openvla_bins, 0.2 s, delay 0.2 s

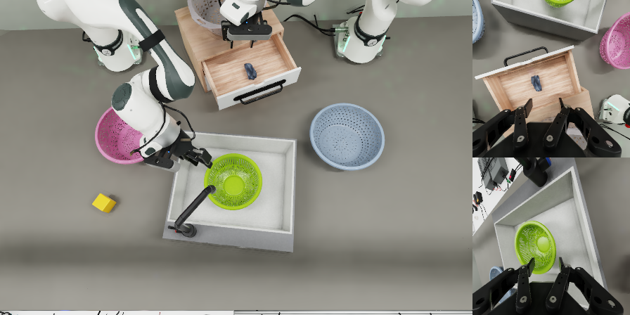R -110 21 924, 46 48 75, -81 -12 58, 59. L 17 -375 929, -9 26 96, -99 6 -11, 64. Camera 1026, -4 -34 -94

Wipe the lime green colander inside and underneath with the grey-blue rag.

127 128 128 128 128 128 167 134 130 131 127 129 114 183
